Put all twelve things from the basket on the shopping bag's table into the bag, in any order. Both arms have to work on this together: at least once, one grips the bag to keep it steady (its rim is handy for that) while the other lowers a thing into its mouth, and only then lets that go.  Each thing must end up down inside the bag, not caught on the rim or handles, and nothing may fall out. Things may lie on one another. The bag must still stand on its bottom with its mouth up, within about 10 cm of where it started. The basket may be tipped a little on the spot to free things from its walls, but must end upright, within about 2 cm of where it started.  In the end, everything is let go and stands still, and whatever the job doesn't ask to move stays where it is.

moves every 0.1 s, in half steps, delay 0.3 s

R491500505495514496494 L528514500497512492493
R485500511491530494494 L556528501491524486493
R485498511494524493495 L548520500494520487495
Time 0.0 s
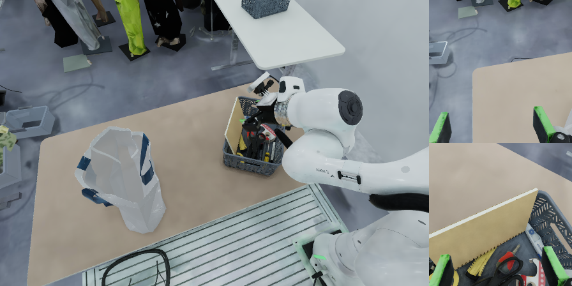C558 R527638366455569556564482575082e618556246 L356603300466553577594515531082e427563149

R487498512494522493495 L539516499494518487494
R489500511492530493495 L552528499491522486494
R486496509495522491500 L549520502494520487494
R484498509494522493495 L541516499496518488494
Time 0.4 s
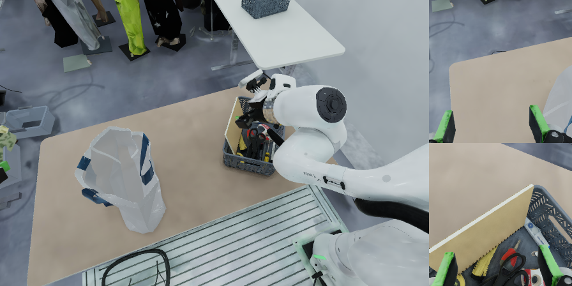C558 R525638368467574559576484563076e610556244 L365608301481560578598508518075e420565144

R488500513491528494495 L552528499491522486493
R485498511494522493500 L547520502494520487495
R485496511493522495495 L539516500496518488493
R488502513491528494495 L553526497491524486493
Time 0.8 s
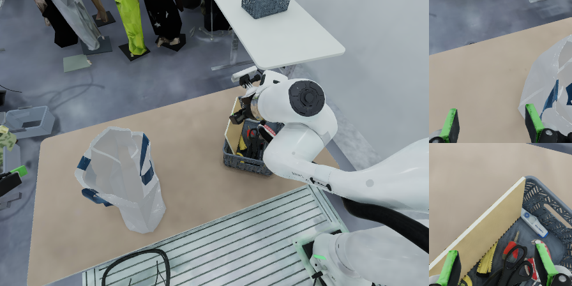C558 R522638369482579559586483549066e603556244 L377614301501566575600498501062e413567142

R483498510494520493495 L547520502494520487493
R485494511494522493494 L540514503496518488493
R492500510492528493494 L546524499492520488494
R484496509494522493495 L547520502494518487495
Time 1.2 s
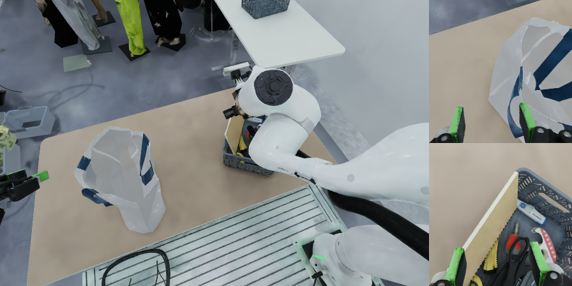C558 R519637371495582557592481535061e598556250 L386618301517568571598488487055e404569141

R481496514493524495495 L514504503498508495500
R484500513490532492495
R475496514489536491490
R477492519489536491495
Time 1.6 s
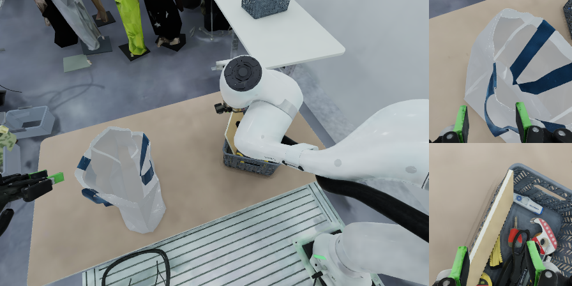C558 R517638373508585553596479519055e596557262 L393622301529569566596481478049e398570143

R487498510494520493495
R485496505496518494495
R492492503498522495495
R485498505491522494500
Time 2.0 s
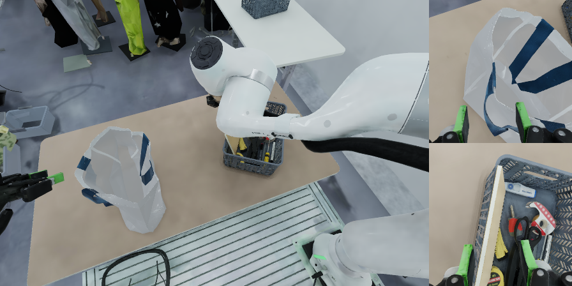C558 R513638375524588541597474499044e596560284 L393621301529569566596481478049e398570143

R484500513493520495495
R489494511493522495495
R486494503494522493495
R489498506495516496500
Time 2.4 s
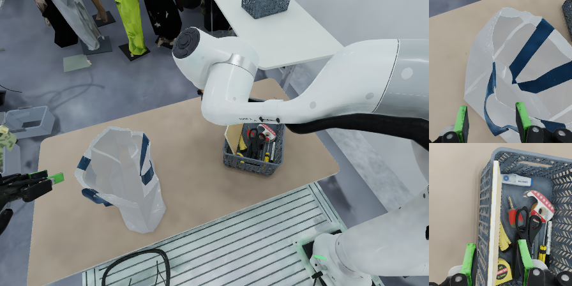C558 R511638377532588534595471485038e592566296 L393621301529569566596481478049e398569143

R493498506499506497500
R499496502
R503496499
hold
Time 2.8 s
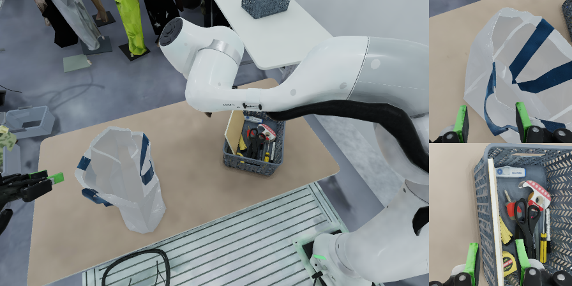C558 R509638377538588527591468476033e587572303 L393621301529569566596481478049e398569143

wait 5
R510528497 L516518519
R517554494 L530536538500498500500
R517558494 L532536543
R513544494 L523528535
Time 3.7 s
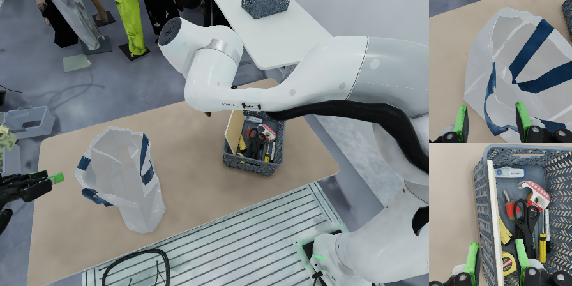C558 R510638377539588527591467476033e587571302 L394622302529570566596481478049e398568145

R509534493 L512522524
R509536493 L511524526
R505524498 L509516521
R505516498 L505510515
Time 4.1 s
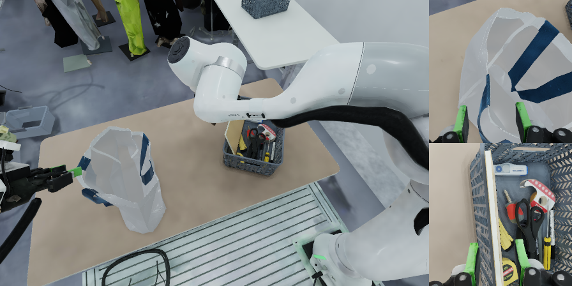C558 R513649376539588527591467476033e590570302 L399629309529570566596481478049e396565152

R503514497 L504510510
R504518495 L506514513
R503516497 L507512514
R503512499 L503508510
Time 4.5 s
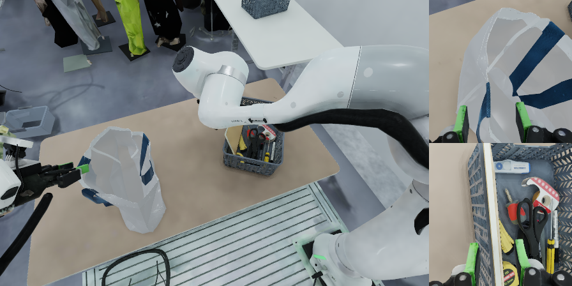C558 R515653375539588527591467476033e591570301 L400633312529570566596481478049e395563157

R503512499 L504506510
R503512497 L504508510
R501512496 L504508510
R499506497 L501504507
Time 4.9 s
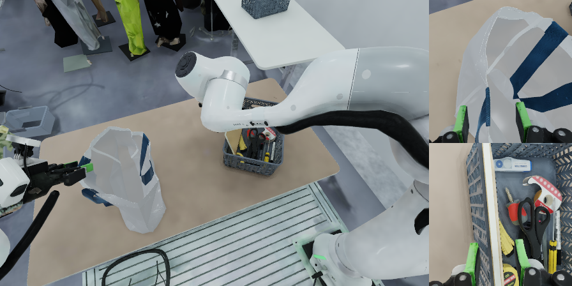C558 R516656375539588527591467476033e591569301 L401635314529570566596481479049e394562160

hold
R497500501499498502466 L500498500503500499460
R497500501499498502466 L500500500503500499460
R500500500500500500468 L502500501501500498460
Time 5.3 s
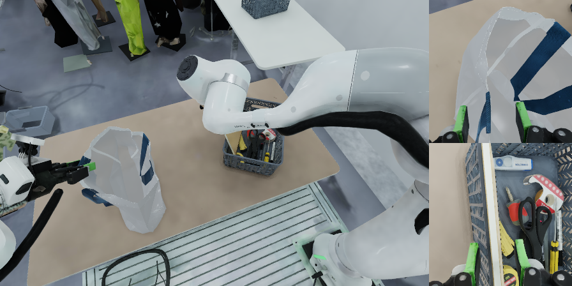C558 R516658375539588527591467476033e591569301 L402636315528570566596481479049e393562162

R501500498500500500477 L502500501500500500463
R501500498500500500486 L500498500500500500472
R500500500500500500490 L500500500500500500482
R500500500500500500490 L500500500500500500492
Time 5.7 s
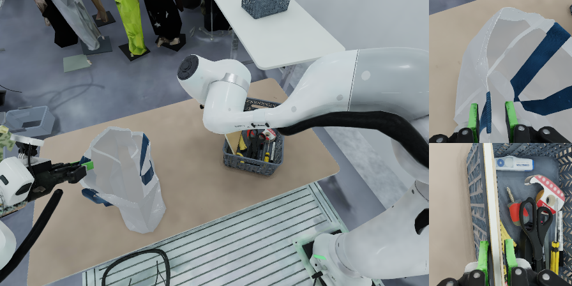C558 R516658375538588527592468476010e591569301 L402636316529569566596481478018e393562162

R500500500500500500490 L500500500500500500494
L500500500500500500494
L500500500500500500494
hold
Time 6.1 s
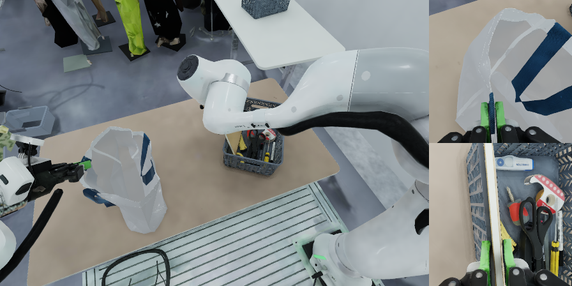C558 R516658375538588527592468476010e591568300 L402636316529569566596481478006e393562162

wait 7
R500466500
R500432500
R501394498
R500390496
R499392497
R498392499
R478398485500494506490
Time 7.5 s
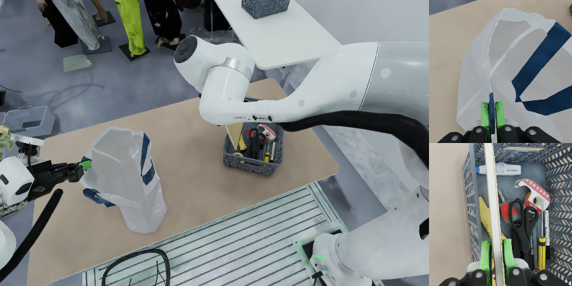C558 R516639374538588528592468476010e591566296 L402636316529569566596481478006e393562162

R461406469502486512490
R444426452504480517490
R434440443506478522490
R440458452504480521490
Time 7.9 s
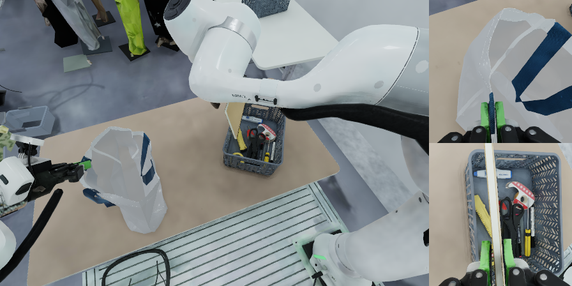C558 R511618371532590530594472481010e591564290 L402636316529569566596481478006e393562162

R453466462504484517490
R455470467503484514490
R471480480501490509490
R474482474503490510490
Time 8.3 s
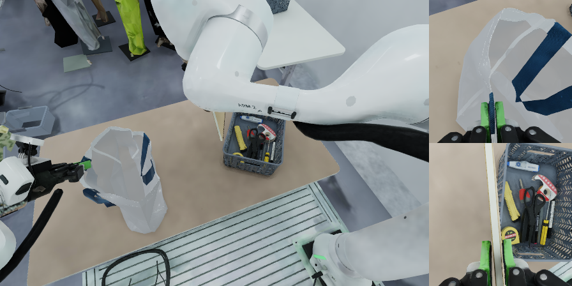C558 R498607360514592537599487494010e592560281 L402636316529569566596481478006e393562162

R458480470503486514490
R448472458505484515490
R473482472503492508490
R468488478501492509490
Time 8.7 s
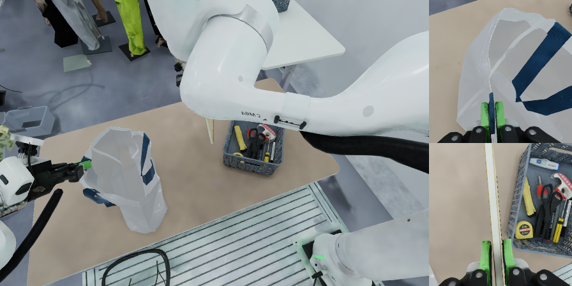C558 R489603355502592539600496504010e593559276 L402636316529569566596481478006e393562162

R455488471501488513490
R443482455503484514490
R469488470503492508490
R467494474503492508490
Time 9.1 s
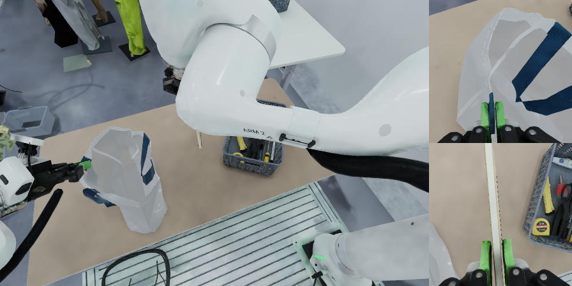C558 R481599348491591540599504512010e593558271 L402636316529569566596481478006e393562162

R454494469502488512490
R441492453503486514490
R470494473501494507490
R470498479501494507490
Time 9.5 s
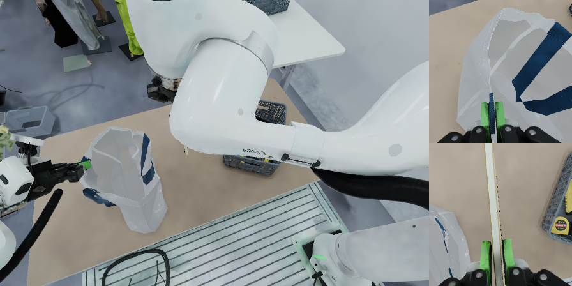C558 R472597340481589541597511521010e593557268 L402636316529569566596481478006e393562162

R454500469503490510490
R440500452504488512490
R466500473503494508490
R465500480503492508490
